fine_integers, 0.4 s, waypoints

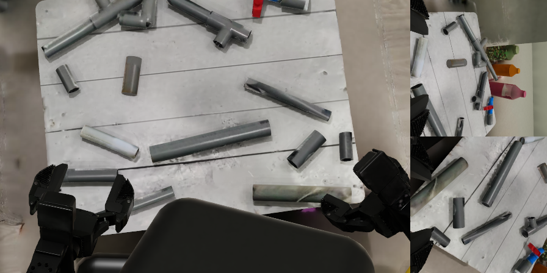R 260 -205 135, 38 38 -84, 72 -70 1, 69. L 266 214 207, 80 -15 -58, -17 -99 1, 82. Camera 119 29 1308, 18 0 -98, 2 -100 0
25979,-20517,13521,-26002,-11020,-7723,6899,26645,21355,20734,27050,-2228,13961,8240

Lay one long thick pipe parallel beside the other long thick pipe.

25127,-17900,8401,-22909,-18962,-2906,5298,26645,21355,20733,27050,-2228,13961,8240
